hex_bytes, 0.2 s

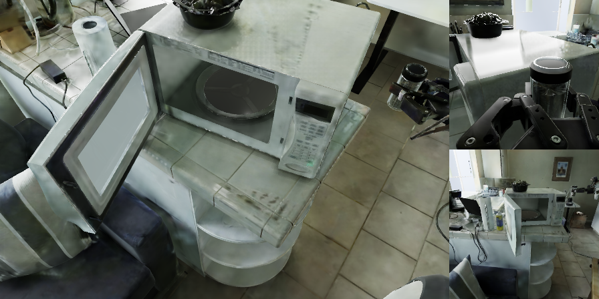R 364 435 510, -54 14 83, 84 0 55, 43. Camera 1073, 0 79 62, 100 0 0

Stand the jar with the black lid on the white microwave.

A607729238357F77DCF52
